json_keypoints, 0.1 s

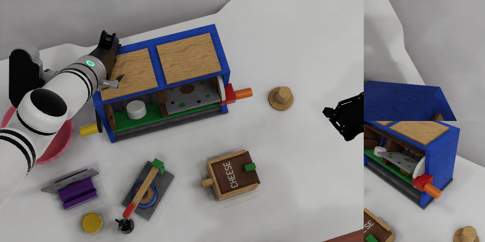R 340 -268 173, 51 43 -74, 65 -76 0, 0. L 581 70 180, 59 -37 -72, 60 -39 70, 0. Camera 179 64 947, 28 -9 -96, -30 -95 0
{"right": {"points": [278.2, -319.8, 261.7, 333.2, -260.2, 172.7, 346.1, -275.5, 172.7]}, "left": {"points": [509.9, 114.6, 266.0, 586.9, 66.4, 186.9, 574.8, 74.2, 173.0]}}

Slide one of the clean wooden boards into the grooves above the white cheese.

{"left": {"points": [490.4, 116.7, 265.5, 567.2, 68.5, 186.2, 555.1, 76.3, 172.3]}}
